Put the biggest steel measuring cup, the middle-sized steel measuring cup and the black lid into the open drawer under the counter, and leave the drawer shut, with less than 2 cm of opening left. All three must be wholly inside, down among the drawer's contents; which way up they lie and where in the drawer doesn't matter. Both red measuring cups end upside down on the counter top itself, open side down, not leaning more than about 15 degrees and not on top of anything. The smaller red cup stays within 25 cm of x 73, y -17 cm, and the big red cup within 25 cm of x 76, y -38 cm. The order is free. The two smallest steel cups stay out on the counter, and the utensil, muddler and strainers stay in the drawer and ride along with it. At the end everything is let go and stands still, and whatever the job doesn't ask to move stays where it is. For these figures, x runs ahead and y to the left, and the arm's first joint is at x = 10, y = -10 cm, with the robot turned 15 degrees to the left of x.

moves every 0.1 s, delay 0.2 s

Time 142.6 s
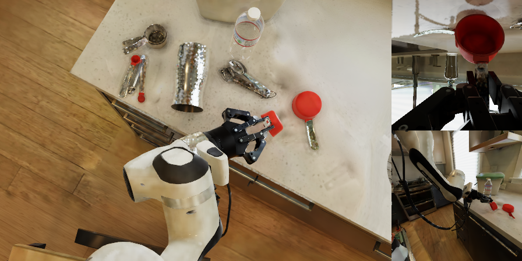C578 R541697293583538541456501590017e455593190

R470510484
R466515481
R465519479
R467522479
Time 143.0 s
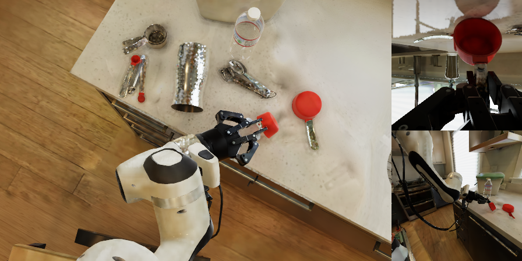C578 R537699293584536541456500590017e454593191

R471524479
R475522481
R479521484
R484517487
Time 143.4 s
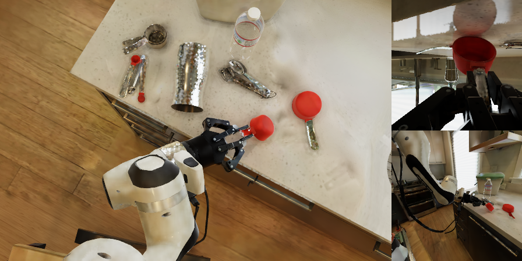C578 R530704289584536541456500590017e452592191

R487515489
R489514491
R490513492
R491512493
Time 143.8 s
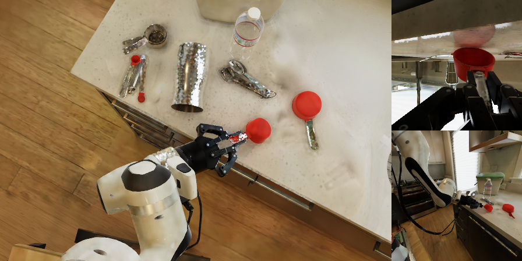C578 R527707287584536541456500590017e452592191

R491510494
R492509494
R492508494
R492508494
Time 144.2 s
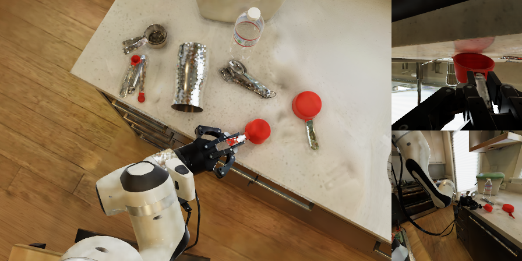C578 R526709286584536541456500590017e453593192

R492508495
R492507495
R493507495
R495504497
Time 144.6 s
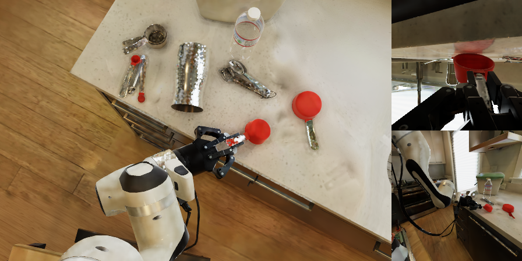C578 R526710286584535541456500590017e453593192

R498500499
R500497500
R501496501
R501496501
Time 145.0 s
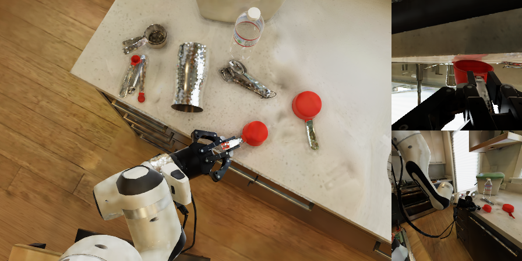C578 R524712285584535542456499590016e454593193

R501496501
R501496501
R501496501
R501496501
R501496501
R501496501
R501496501
R501496501
R501497501
R501498501
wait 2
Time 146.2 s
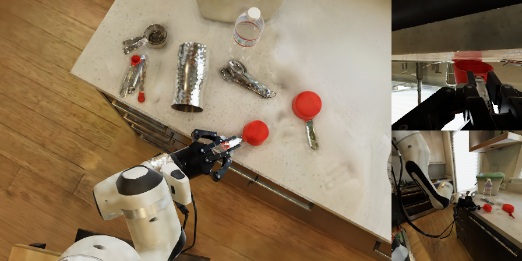C578 R524711285584534542456499590016e453593192

hold
hold
R500501500499500500529
R500501500499500500529
R500501500499500500529
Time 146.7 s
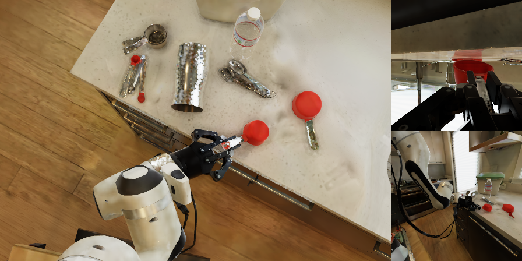C578 R524711285584534542456499590016e453593192

R500501500499500500520
R500501500499500500512
hold
hold
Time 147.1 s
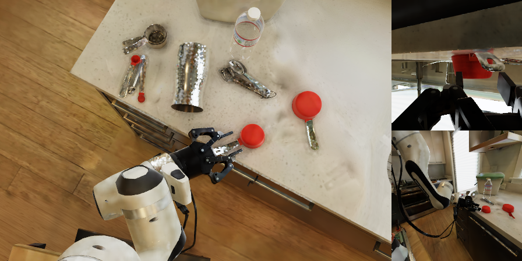C578 R524711285584534542456499590043e453593192

hold
hold
hold
hold
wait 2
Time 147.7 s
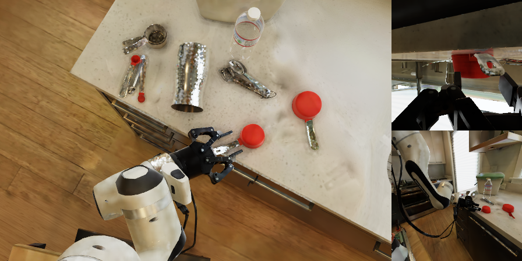C578 R524711285584534542456500590045e453593192

R497498499
R494494497
R486484493
R479474489
R472460484
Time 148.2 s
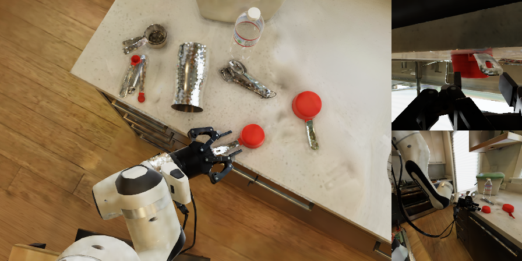C578 R524711285584534542456500590045e452592192

R468448478
R468442475
R471440474
R477450475
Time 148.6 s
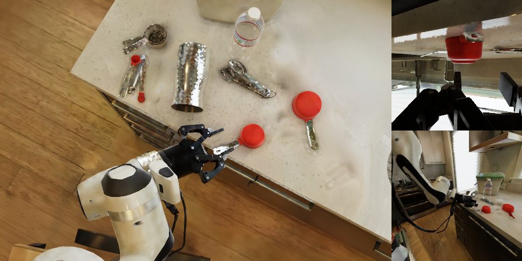C578 R517702285583536542456499590045e441589187

R483461477
R489477480
R494488483
R498496486
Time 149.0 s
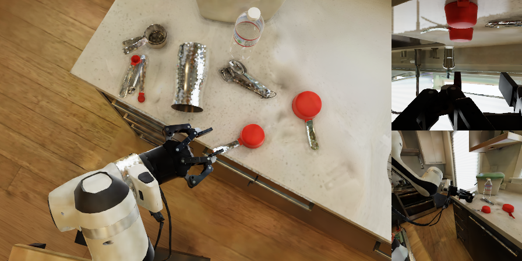C578 R510687282584534543455499589045e424587177

R500501488
R501503490
R500504490
R500503491
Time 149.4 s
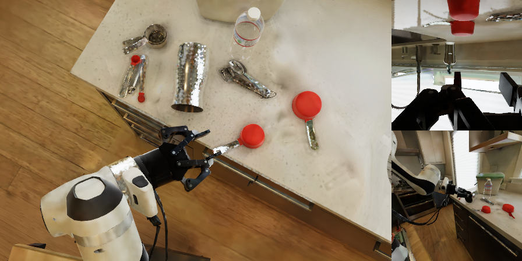C578 R509684280584533543455500589045e419588174

R500503491
R500502492
R500500495
R499500497
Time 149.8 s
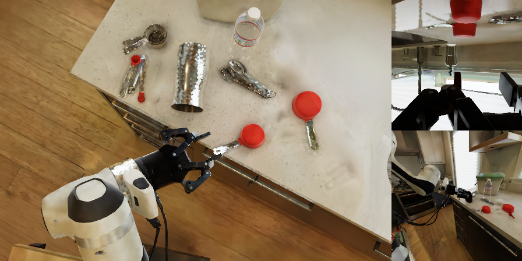C578 R510685279584534542455500590045e419588173

hold
hold
hold
hold
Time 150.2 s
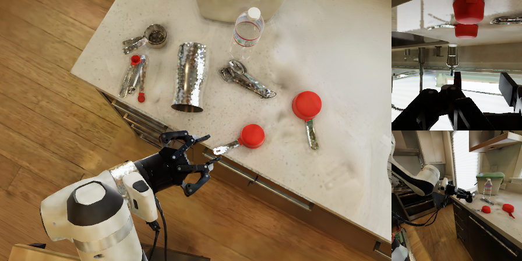C578 R509685278584534542456500590045e418588173

hold
hold
hold
hold
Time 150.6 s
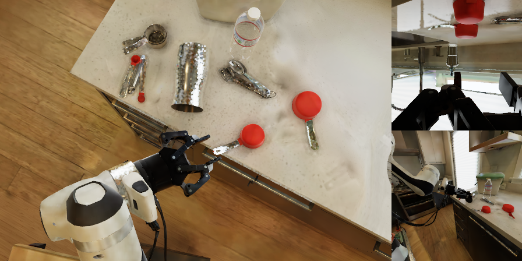C578 R509685278584534542456500590045e418588172

hold
hold
hold
hold
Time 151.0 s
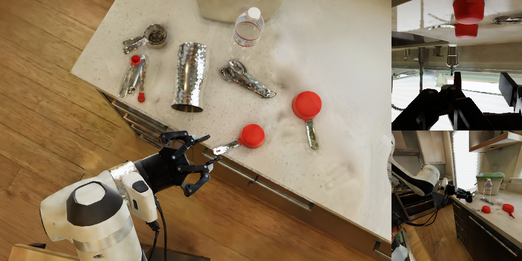C578 R509685278584534542456500590045e418588172

hold
hold
hold
hold
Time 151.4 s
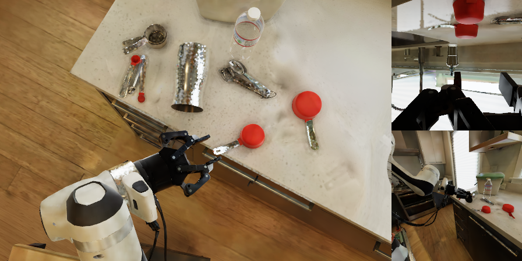C578 R509685278584534542456500590045e418588172

done
